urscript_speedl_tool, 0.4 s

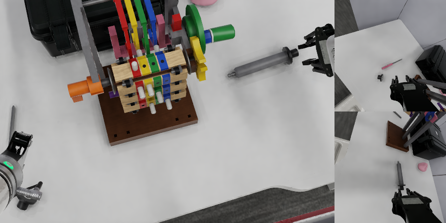R 264 757 387, -36 87 33, -29 -45 85, 26. L -232 698 177, -13 89 43, 33 -37 87, 36. Camera 822, 0 94 34, 100 0 0

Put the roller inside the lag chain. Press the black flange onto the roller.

speedl(in_tool([-0.001, 0.000, 0.002, 0.01, -0.02, -0.01]), a=5) # right
rq_move(141) # right
speedl(in_tool([-0.001, -0.049, 0.012, 0.09, -0.24, -0.69]), a=5) # left
rq_move(105) # left
